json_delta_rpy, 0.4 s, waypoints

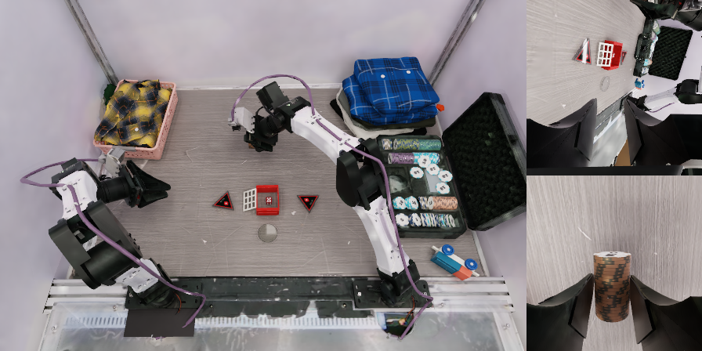R 451 52 78, 19 59 -79, 98 -5 19, 39. L 244 304 159, 53 -71 -46, 18 -44 88, 33. Camera -179 21 955, 50 2 -87, 0 -100 -2

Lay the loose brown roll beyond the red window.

{"right": {"position": {"x": -10.8, "y": 14.6, "z": -43.7}, "rotation": {"roll": 2.2, "pitch": 2.2, "yaw": 4.0}, "grip": 0.29}, "left": {"position": {"x": 0.0, "y": 0.0, "z": -0.2}, "rotation": {"roll": -0.1, "pitch": 0.0, "yaw": -0.1}, "grip": 0.38}}
